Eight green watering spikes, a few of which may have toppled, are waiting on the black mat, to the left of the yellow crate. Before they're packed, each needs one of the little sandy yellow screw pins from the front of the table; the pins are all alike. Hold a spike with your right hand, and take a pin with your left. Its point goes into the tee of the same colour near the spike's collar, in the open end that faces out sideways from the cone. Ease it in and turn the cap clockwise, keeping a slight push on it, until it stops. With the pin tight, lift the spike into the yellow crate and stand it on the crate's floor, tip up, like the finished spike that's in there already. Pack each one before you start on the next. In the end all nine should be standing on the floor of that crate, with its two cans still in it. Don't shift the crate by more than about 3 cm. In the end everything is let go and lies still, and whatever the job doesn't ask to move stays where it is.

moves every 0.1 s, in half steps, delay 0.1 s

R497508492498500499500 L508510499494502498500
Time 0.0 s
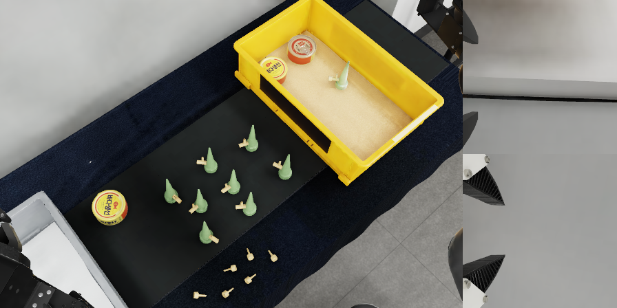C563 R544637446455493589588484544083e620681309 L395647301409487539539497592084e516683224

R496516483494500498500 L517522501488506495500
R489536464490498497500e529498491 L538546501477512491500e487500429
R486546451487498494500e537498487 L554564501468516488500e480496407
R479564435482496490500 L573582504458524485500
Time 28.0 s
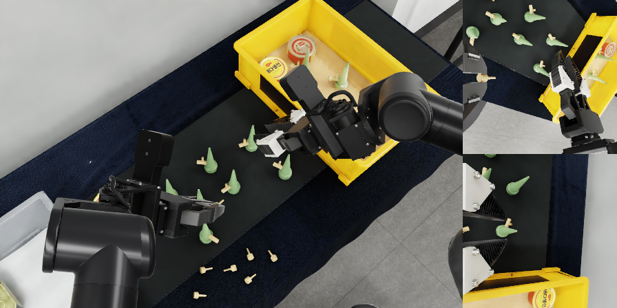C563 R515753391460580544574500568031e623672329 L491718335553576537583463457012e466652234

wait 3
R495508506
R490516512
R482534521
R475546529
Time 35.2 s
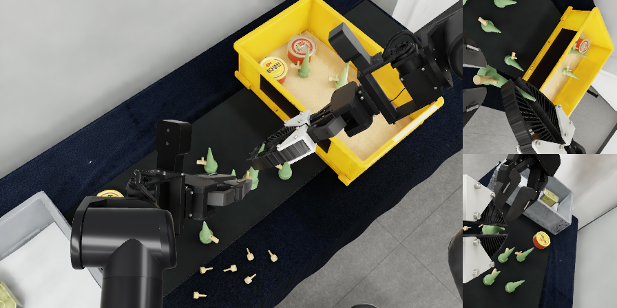C563 R508715356423563486524548584013e643657338 L503718347557561554582459459027e475661234

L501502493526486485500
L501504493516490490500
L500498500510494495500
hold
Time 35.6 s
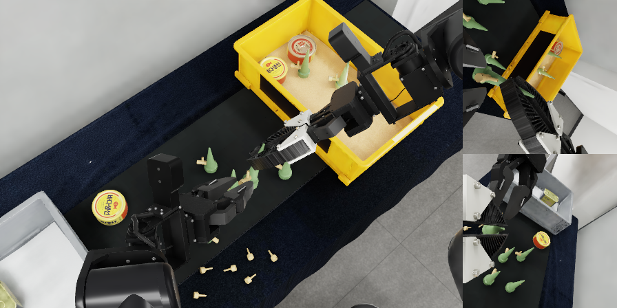C563 R508715356423563486524548584013e643657338 L503718347557549566582459460027e478667224

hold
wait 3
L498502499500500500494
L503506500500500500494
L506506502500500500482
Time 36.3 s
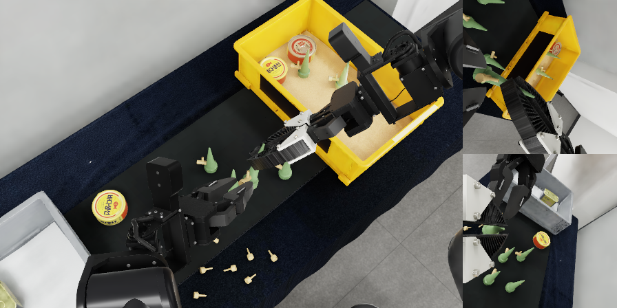C563 R508715356423563486524548584013e643657338 L503718347557548567582459460025e479667223

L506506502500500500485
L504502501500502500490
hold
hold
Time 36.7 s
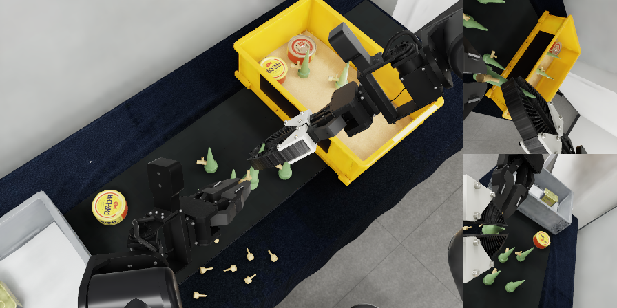C563 R508716356424563486524548584013e643657338 L503719347557548567582458460012e479668224

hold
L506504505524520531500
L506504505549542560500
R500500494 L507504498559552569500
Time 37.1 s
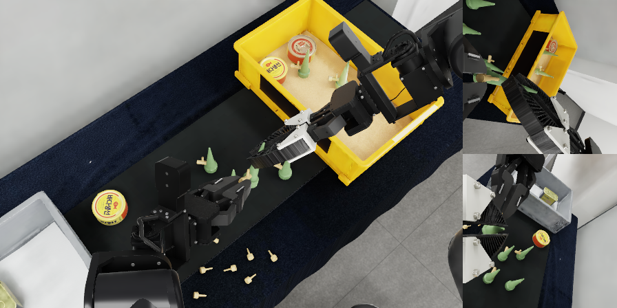C563 R508716357424563487525547585013e643657338 L504719348556548567582477448012e479667224

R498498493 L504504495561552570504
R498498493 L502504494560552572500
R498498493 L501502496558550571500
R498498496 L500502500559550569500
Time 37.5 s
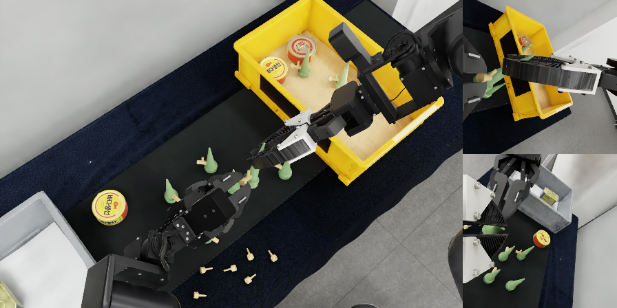C563 R508716356424563487525548584013e643657338 L504720347556548568545551427012e476664226

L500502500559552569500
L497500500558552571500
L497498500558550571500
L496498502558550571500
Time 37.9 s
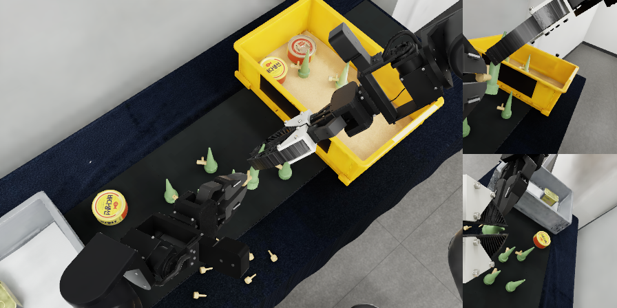C563 R508716356424563486524548584013e643657338 L504720347557547568492585448012e472660232

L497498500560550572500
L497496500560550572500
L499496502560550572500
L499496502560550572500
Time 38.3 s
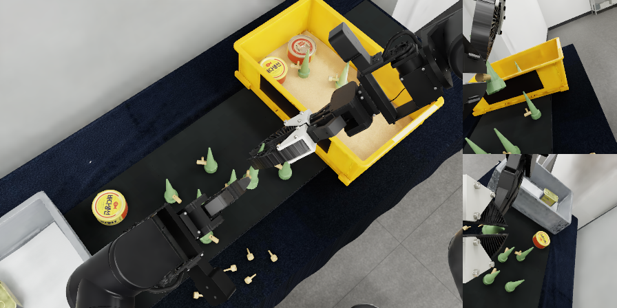C563 R508715356423563486524548584013e643657338 L504720347557547567437578499012e468655232

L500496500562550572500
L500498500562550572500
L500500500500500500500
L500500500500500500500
